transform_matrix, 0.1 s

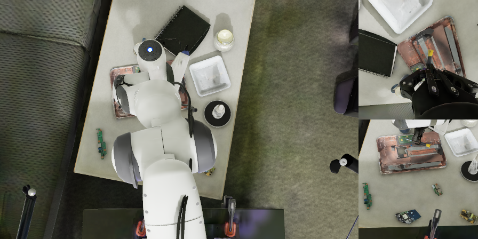R 626 107 47, 1 0 -100, -94 34 -1, 10. Camera 265 20 1470, 15 0 -99, 0 -100 0
matrix: -0.343 -0.939 0.008 0.626 -0.939 0.343 0.000 0.107 -0.003 -0.008 -1.000 0.047; gripper: 0.010

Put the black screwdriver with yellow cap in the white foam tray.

matrix: -0.337 -0.941 -0.005 0.624 -0.941 0.337 -0.007 0.056 0.008 0.002 -1.000 0.066; gripper: 0.000
